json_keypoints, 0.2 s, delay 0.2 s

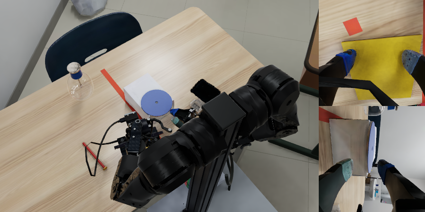R 252 -71 83, 93 35 -15, 14 5 99, 35. L 249 76 18, 18 -5 -98, -28 -96 0, 67. Camera -210 326 1150, 42 -31 -86, -59 -81 0
{"right": {"points": [140.7, -112.2, 101.0, 248.0, -71.9, 56.1, 255.6, -69.1, 110.5]}, "left": {"points": [227.8, 82.1, 136.2, 236.8, 34.0, 18.3, 260.8, 117.4, 18.1]}}

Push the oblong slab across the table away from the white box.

{"right": {"points": [140.8, -112.2, 101.1, 248.1, -72.0, 56.4, 255.7, -69.2, 110.3]}, "left": {"points": [181.5, 105.7, 130.0, 184.8, 58.8, 11.5, 210.7, 141.1, 11.0]}}
